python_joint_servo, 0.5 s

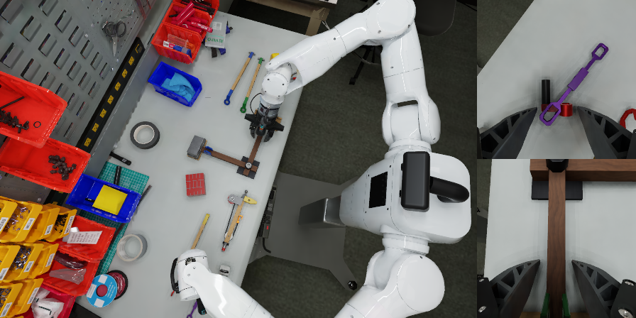R joints 43 -37 -59 -105 58 24 49, 400 -179 18, 5 32 -94, 99 -15 0, 38. L joints -8 -39 15 -74 -173 -49 89, 482 393 19, -4 29 -96, 90 43 10, 49. Camera 406 179 966, 6 -26 -96, -98 -22 0
right.servo_j([0.758, -0.644, -1.027, -1.825, 1.008, 0.421, 0.851])
right.gripper.move(0.038)
left.servo_j([-0.137, -0.688, 0.262, -1.295, -3.018, -0.847, 1.561])
left.gripper.move(0.049)

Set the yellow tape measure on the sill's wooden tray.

right.servo_j([0.763, -0.645, -1.025, -1.828, 1.010, 0.424, 0.851])
right.gripper.move(0.040)
left.servo_j([-0.139, -0.687, 0.260, -1.297, -3.018, -0.847, 1.559])
left.gripper.move(0.048)
